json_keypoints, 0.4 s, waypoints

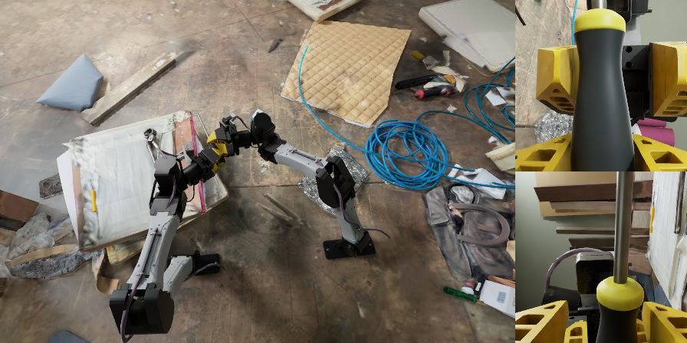R 363 182 284, -17 98 8, -5 7 -100, 49. L 316 163 277, 62 -76 -19, 9 -18 98, 33. Camera -43 80 902, 42 -6 -90, -11 -99 1
{"right": {"points": [383.4, 63.6, 275.3, 365.0, 179.2, 318.7, 361.5, 183.9, 250.3]}, "left": {"points": [242.5, 254.2, 300.2, 318.8, 157.8, 303.3, 314.2, 167.3, 250.9]}}

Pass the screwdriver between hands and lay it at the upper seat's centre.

{"right": {"points": [389.0, 52.6, 275.4, 366.9, 167.9, 317.8, 364.0, 172.0, 248.7]}, "left": {"points": [242.8, 254.7, 302.4, 317.6, 160.9, 291.9, 316.3, 164.2, 272.2]}}
